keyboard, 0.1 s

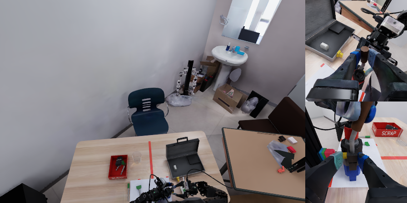R 123 1112 279, -99 13 -7, -7 -1 100, 24. L 118 1048 294, 86 25 45, 51 -29 -81, 13. Camera 1256, -1 71 70, 100 1 0

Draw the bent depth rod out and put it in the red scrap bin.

R> x12 L> r5 w1 i1 x10
